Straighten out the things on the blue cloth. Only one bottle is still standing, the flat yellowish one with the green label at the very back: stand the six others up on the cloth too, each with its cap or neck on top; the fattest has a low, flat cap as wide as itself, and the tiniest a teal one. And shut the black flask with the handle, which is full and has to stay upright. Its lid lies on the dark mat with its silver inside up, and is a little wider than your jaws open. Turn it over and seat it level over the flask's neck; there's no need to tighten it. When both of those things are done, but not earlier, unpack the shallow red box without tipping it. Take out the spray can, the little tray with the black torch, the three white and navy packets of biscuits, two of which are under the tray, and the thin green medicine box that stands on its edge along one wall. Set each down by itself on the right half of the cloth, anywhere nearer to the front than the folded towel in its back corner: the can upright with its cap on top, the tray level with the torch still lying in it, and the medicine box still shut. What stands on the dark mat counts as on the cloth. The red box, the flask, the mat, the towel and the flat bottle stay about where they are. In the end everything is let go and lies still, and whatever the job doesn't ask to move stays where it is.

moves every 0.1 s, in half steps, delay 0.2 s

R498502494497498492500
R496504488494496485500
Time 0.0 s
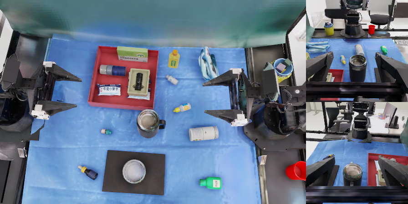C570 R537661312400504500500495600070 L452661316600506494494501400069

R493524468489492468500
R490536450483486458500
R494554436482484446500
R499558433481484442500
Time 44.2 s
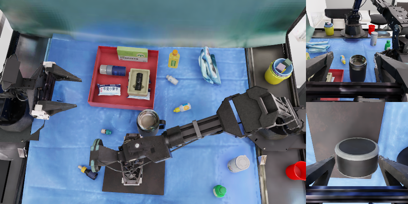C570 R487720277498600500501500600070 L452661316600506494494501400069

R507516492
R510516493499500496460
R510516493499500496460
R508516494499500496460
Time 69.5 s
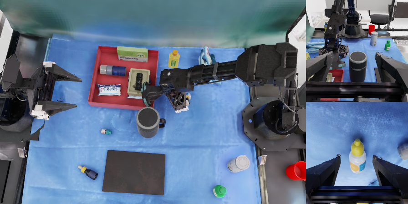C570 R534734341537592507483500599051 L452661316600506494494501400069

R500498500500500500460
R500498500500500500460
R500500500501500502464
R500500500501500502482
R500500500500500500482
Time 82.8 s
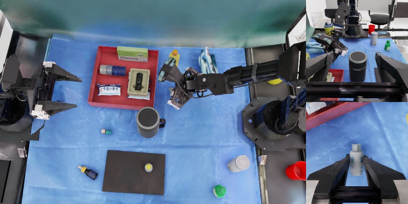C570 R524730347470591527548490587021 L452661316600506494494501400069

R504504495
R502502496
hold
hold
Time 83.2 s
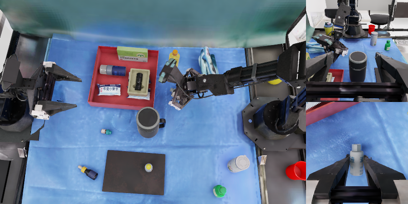C570 R525731346471592527548490587020 L452661316600506494494501400069

hold
R500504500
R502508499
R500508500
R500512500
R498512501
R500510500
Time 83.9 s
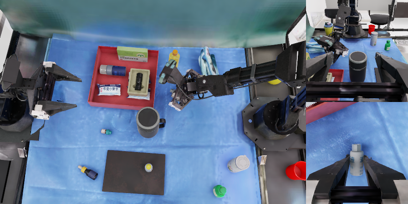C570 R525733346471592526547490587020 L452661316600506494494501400069

R500510500
R500500500
R500500500
R501498502
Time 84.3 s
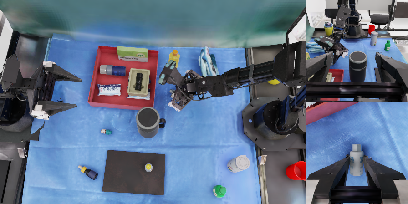C570 R525733346470592527547490587020 L452661316600506494494501400069

hold
R500496503
R500494503
R501492504
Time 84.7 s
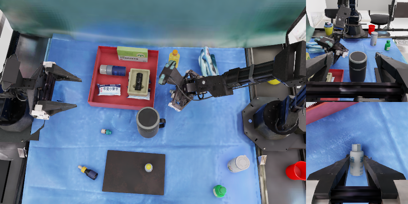C570 R525733346470592526547490588020 L452661316600506494494501400069

R498490504
R496490505
R495490506
R495490506
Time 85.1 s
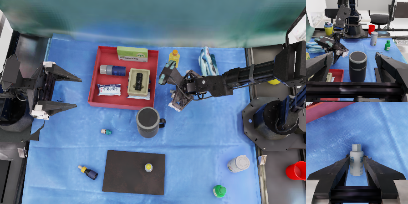C570 R525733346471592526547490588020 L452661316600506494494501400069

R495490506
R495490506502500503528
R494490505502500503528
R494492505501500504521
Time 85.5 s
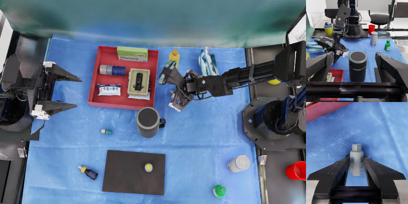C570 R525733346472592526547490588023 L452661316600506494494501400069

R494492502
R497494502
R497496502
hold
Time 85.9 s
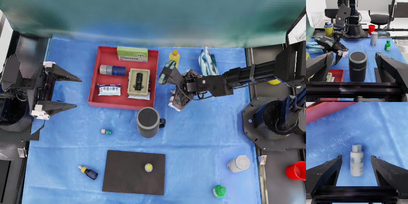C570 R525733346471592526547490588046 L452661316600506494494501400069

R506486501500502497500
R512472499501502494500
R505470504499504478500
R498478504493508465500
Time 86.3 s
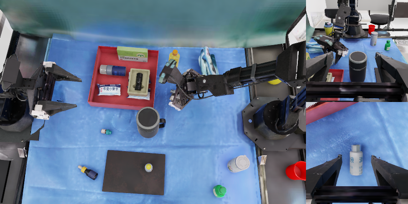C570 R526731346472592527548489587046 L452661316600506494494501400069

R492486503484510452500
R493496498477508447500
R495496496467508447500
R493496498461508452500
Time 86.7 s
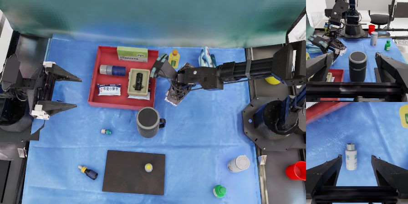C570 R525726348492597523548483586046 L452661316600506494494501400069

R494494499459508459500
R494494499458506464500
R495494496464504472500
R495494496470502480500
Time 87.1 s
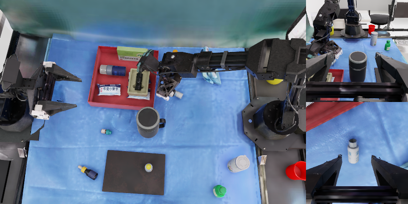C570 R523725348520598501548489587046 L452661316600506494494501400069

R498492497479500486500
R498492497486498491500
R500496497492498496500
R500500497
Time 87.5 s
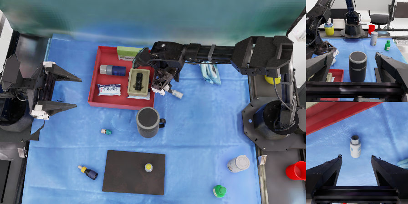C570 R522723348530594486549498587046 L452661316600506494494501400069

hold
hold
hold
hold
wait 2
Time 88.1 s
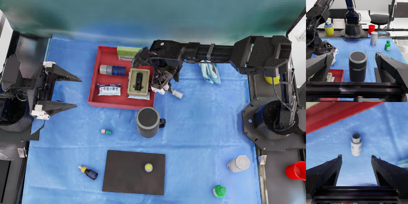C570 R522722348531594484548499588046 L452661316600506494494501400069

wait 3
R503512500
R504524499499502498500
R510538497
R518548491
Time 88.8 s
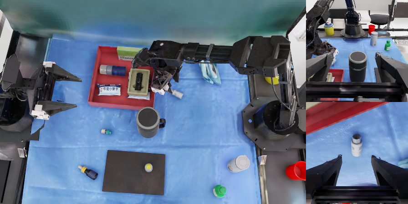C570 R522723347531593483548500588046 L452661316600506494494501400069

R520546490
R520540490
R517530492
R516524491
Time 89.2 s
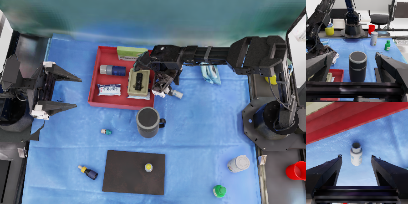C570 R523730347531594483549500587046 L452661316600506494494501400069

R512514493
R512510493
R511508494
R511506494
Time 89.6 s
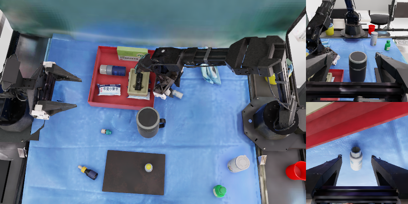C570 R524732347531594483549500587046 L452661316600506494494501400069

R511506494
R511506494
R506504495
R503502498
hold
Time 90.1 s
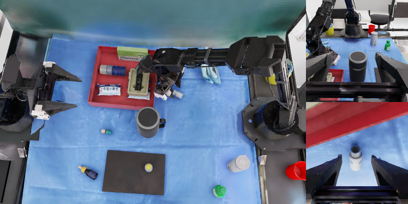C570 R525733346532593482549500587046 L452661316600506494494501400069

hold
R500500497500500500460
R500500497500500500460
R500498500500500500469
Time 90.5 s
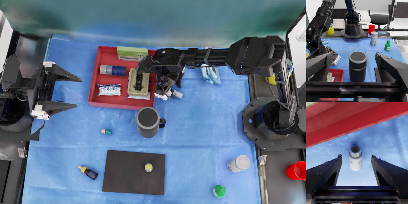C570 R526733346532593482549500587039 L452661316600506494494501400069

R500498500500500500481
R500498500500500500481
R497500500500500500481
R502478499501502502490
R503458498502502506490
R496458491503506528490
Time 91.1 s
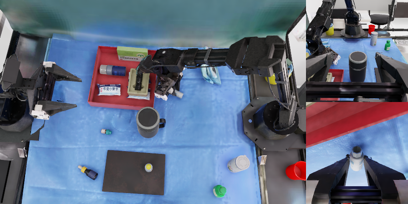C570 R526733346532593482549500587021 L452661316600506494494501400069

R488468484505512546490
R479482486509516558490
R476490491510518563490
R473490498516520564490
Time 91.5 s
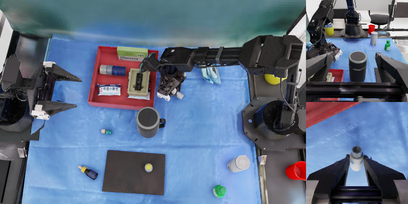C570 R525729343516597483551507585021 L452661316600506494494501400069

R473490501518522564490
R471486505523522563490
R469484506526522561490
R469480509531520557490
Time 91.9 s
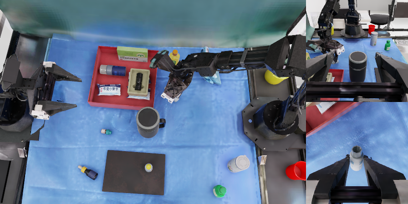C570 R521728342477597492556520580021 L452661316600506494494501400069

R469478506534518555490
R474478509537516549490
R478478511539518545490
R485480516543518540490
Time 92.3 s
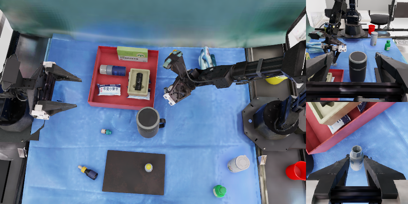C570 R516726343446583514558525577021 L452661316600506494494501400069

R492484519545520536490
R501492514547516529490
R507494512551516524490
R510500507549512518490
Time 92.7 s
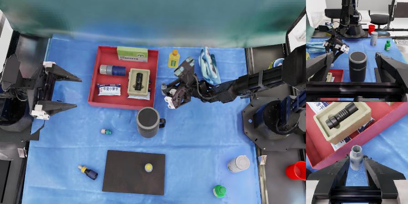C570 R514721346431561540561519577021 L452661316600506494494501400069

R513504500544508515490
R513520498532504509490
R511536494522500503490
R506536495513498500490
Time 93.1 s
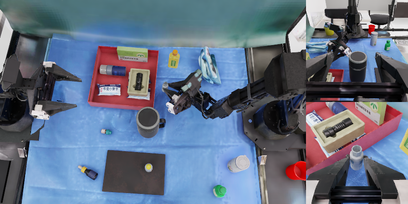C570 R515720347428539558565506576020 L452661316600506494494501400069

R505530496506498501490
R503520498
R502512496
R502508496
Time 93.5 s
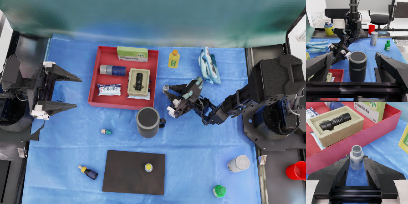C570 R516725347428533561565501576020 L452661316600506494494501400069

R502506496
R502504496
R502506496
R502504496
